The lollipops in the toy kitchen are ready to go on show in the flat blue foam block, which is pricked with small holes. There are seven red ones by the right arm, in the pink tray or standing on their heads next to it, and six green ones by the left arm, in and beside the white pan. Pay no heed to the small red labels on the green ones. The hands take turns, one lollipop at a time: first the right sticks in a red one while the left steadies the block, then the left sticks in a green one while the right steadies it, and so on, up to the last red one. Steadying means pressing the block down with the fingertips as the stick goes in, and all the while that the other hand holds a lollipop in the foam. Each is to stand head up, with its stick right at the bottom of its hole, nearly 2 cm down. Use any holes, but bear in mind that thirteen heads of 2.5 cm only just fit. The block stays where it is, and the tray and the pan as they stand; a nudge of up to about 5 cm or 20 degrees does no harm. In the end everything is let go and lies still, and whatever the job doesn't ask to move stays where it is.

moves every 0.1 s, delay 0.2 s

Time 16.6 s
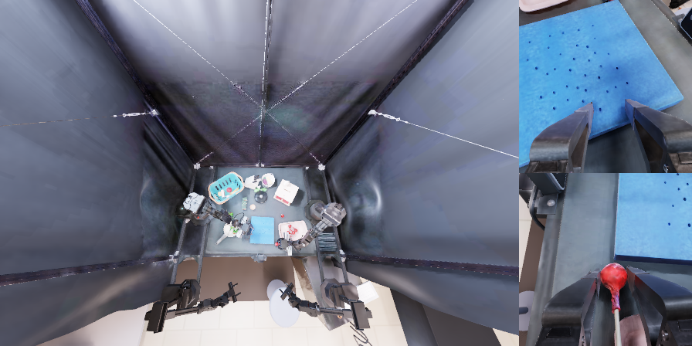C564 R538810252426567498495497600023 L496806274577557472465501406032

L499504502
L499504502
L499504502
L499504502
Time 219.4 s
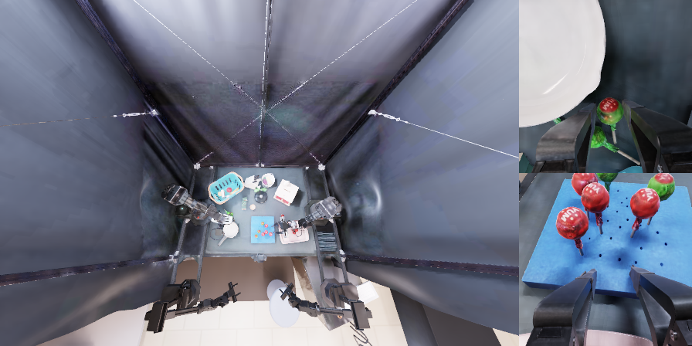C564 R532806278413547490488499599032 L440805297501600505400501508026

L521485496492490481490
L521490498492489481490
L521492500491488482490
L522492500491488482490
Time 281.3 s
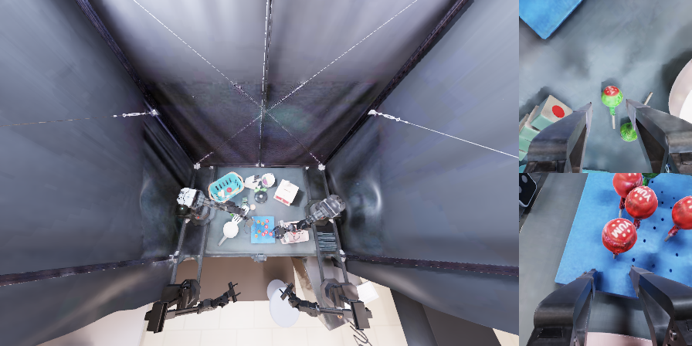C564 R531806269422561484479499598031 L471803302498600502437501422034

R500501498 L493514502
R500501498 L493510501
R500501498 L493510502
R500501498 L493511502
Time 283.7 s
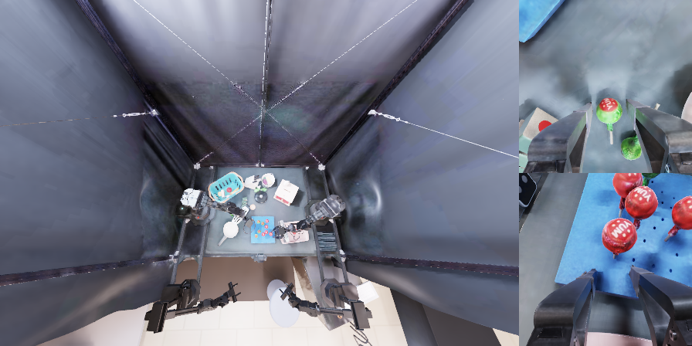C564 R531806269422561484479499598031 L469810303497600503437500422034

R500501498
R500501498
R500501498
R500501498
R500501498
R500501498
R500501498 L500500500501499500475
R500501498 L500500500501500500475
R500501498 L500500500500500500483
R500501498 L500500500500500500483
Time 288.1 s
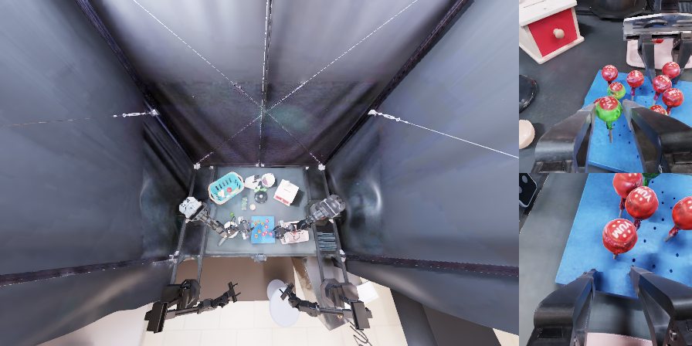C564 R531806269422561484479499598031 L502785287589528535535505407027

L508495496502493493490
L506499497501495495490
L504501497500498497490
L503500497
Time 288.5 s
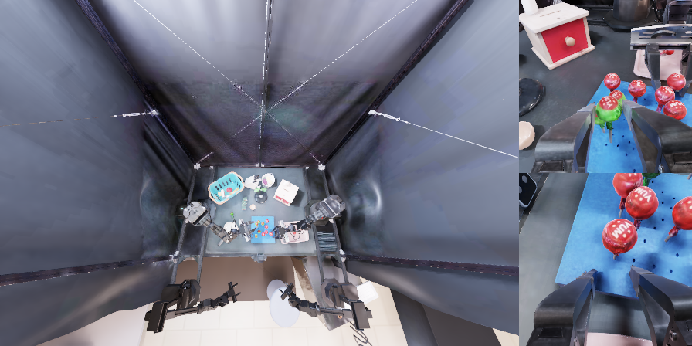C564 R531806269422561484479499598031 L503786286587522543543506410027

L503497498
L503495497
L503494498
L503494498
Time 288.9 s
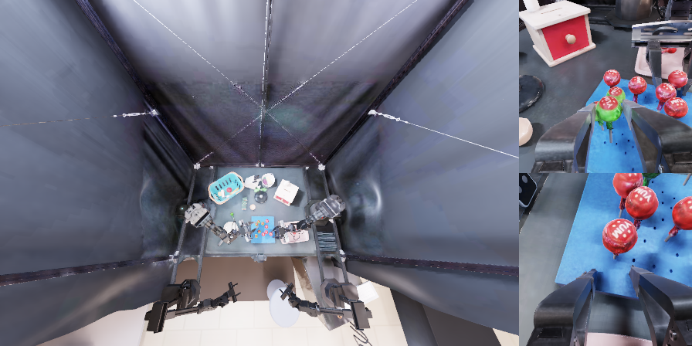C564 R531806269422561484479499598031 L503787286587522544543506410027

L503494498
L503494498
L503494498
L503495498
L502496499
L501498499
L501498499
L501498499
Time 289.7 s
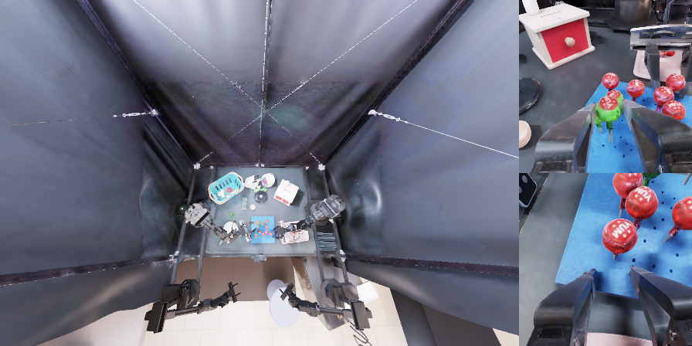C564 R531806269422561484479499598031 L504786285588521543543505410027

L501498499
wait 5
L500501500500500499490
L499503500499499498490
L497507502498499496490
L496509502497499495490
L496508502499499496490
L495509503
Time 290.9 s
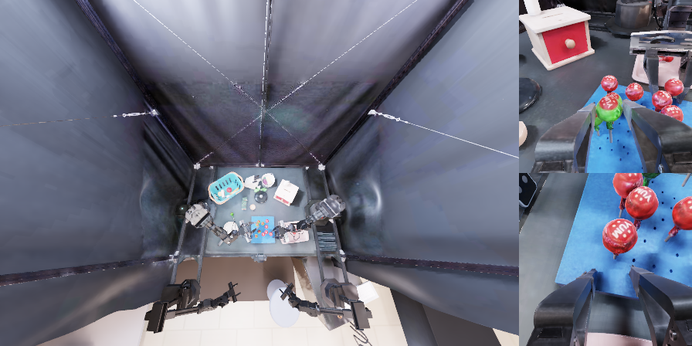C564 R531806269422561484479499598031 L504786285588517544545499410027

L496510503501500500490
L496510503
L496509503
L496507503
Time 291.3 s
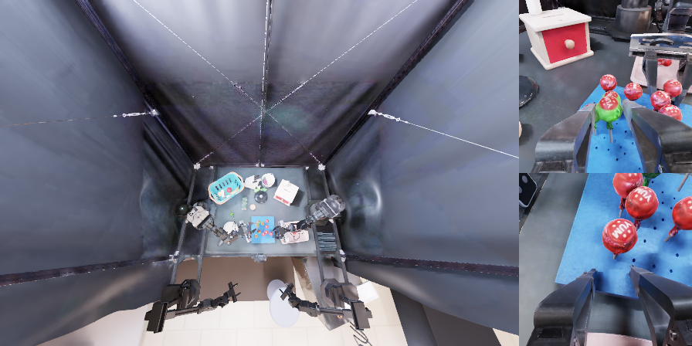C564 R531806269422561484479499598031 L504788285589515544545497411027

L497506503
L497505503
L496505503
L496505503
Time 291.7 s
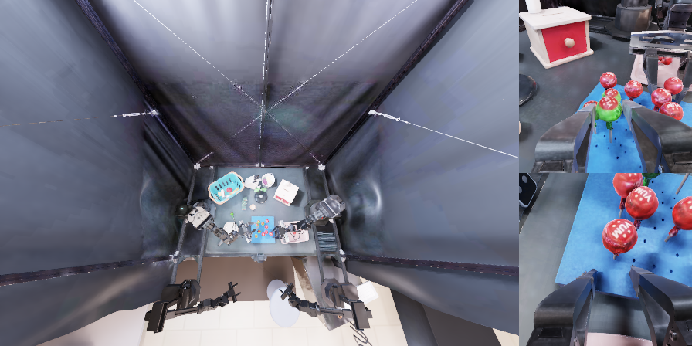C564 R531806269422561484479499598031 L504788285589515544545497411027

L496505503
L496505503
L497505504
L498504502
L498504502
L497503502
L498503503
L498503502
L498503502
L498503502
L498503503
L498503503
L498503502
L498503501
L498502501
L499502501
L499502501
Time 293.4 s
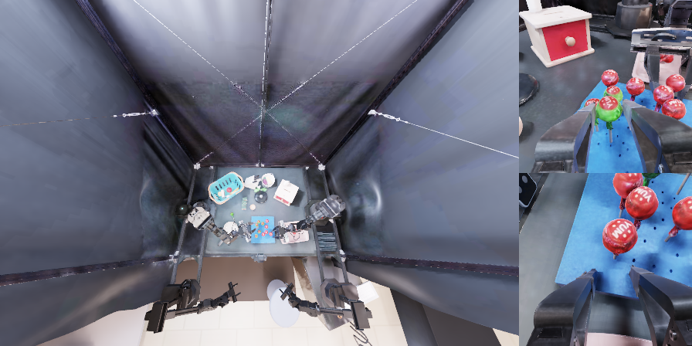C564 R531806269422561484479499598031 L503789285588516544545498411027

L499502501
L498502502
L499501502
L498502502
L497501502
L497503501
L498505501
L499506501
L499508501
L499508501
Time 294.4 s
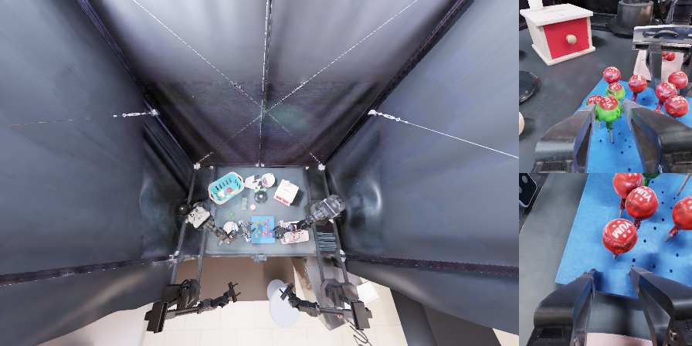C564 R531806269422561484479499598031 L503790285588516544545498411027

L499508501
L499509501
L499511501
L498511502
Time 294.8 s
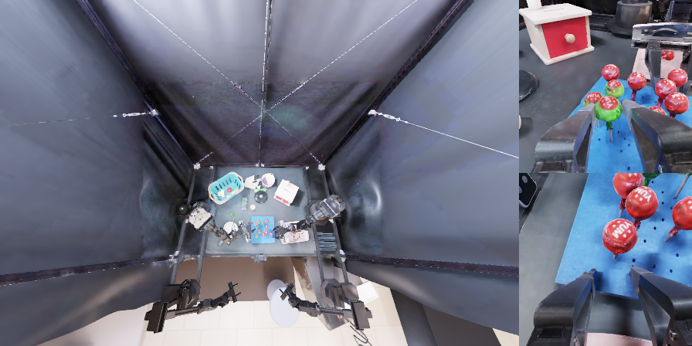C564 R531806269422561484479499598031 L503792285589515543544498410027

L498511502
L499509502
L499509502
L499511503
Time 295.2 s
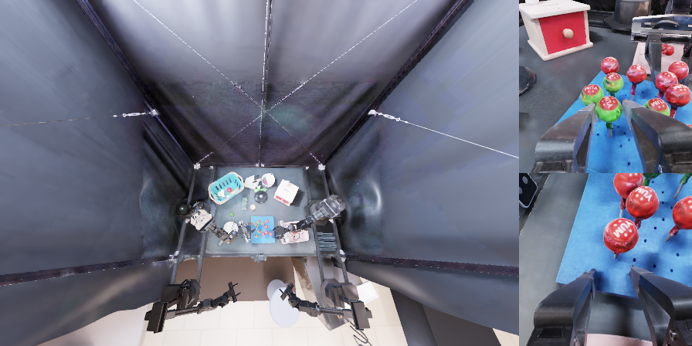C564 R531806269422560484479499598031 L503794285589515543544498410027

L500500500500500500490
hold
hold
hold
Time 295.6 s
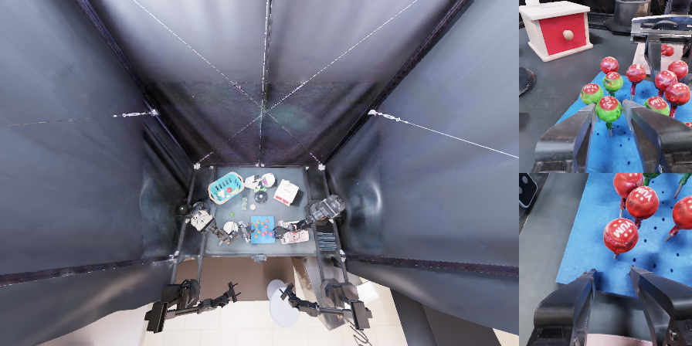C564 R531806269422561484479499598031 L502794285589513543544498410027

L500501501500500500514
L500500501500500500505
hold
hold
hold
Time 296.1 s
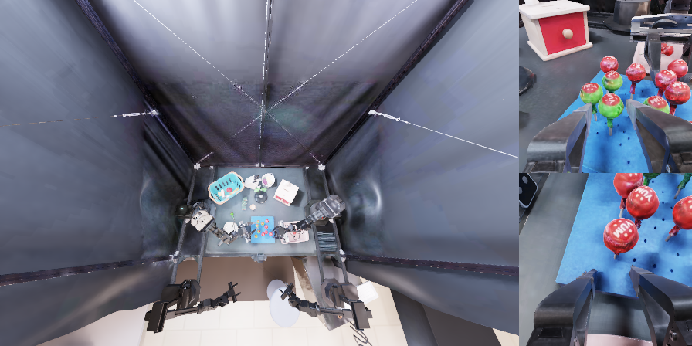C564 R531806269422561484479499598031 L502795285589514543543498410032

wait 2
L495499499
L490498496
R502495499 L487497493499503501500
R504489499 L486495489498507502500
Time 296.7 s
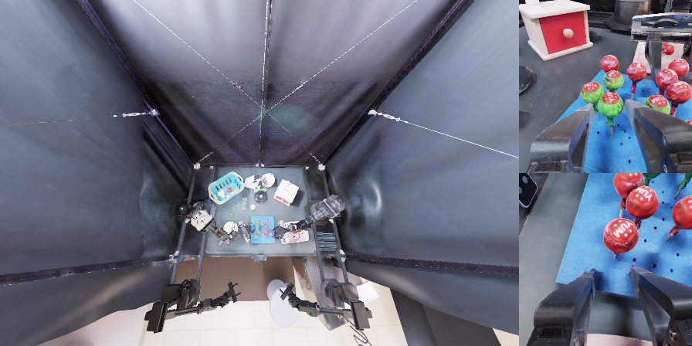C564 R531806269422561484479499598031 L501795285589514543544499410032

R509481501501498499500 L488496489496513505500
R512473501502495499500 L491497489495517507500
R517475503504489498519 L493499490494519508500
R522481504506484496519 L494500493494519508500
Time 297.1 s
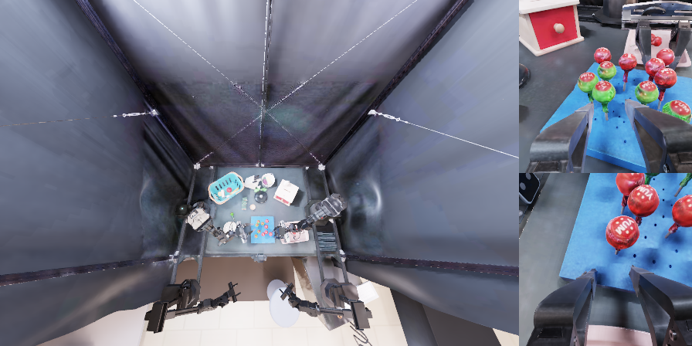C564 R535802268425564482474497597035 L497795280594522527528497404032

R523487507508482495511 L495500493495519509500
R523490509508482495500 L496500492496519510500
R522491508509481495500 L496500492497519510500
R522492508510481495500 L496500492498519510500
